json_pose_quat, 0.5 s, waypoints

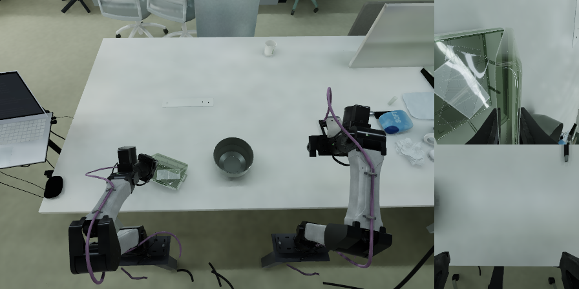R 272 -356 306, 44 1 -90, 0 -100 -1, 90. L 313 273 124, 62 -29 -72, 67 -28 69, 13. Camera -136 24 1013, 52 -1 -86, -2 -100 0
{"right": {"position": [0.272, -0.356, 0.306], "rotation": [0.005, -0.974, 0.002, -0.225], "gripper": 0.090}, "left": {"position": [0.313, 0.273, 0.124], "rotation": [0.317, 0.777, 0.508, 0.194], "gripper": 0.013}}

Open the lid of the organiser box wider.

{"left": {"position": [0.321, 0.268, 0.135], "rotation": [0.111, 0.822, 0.555, 0.059], "gripper": 0.010}}
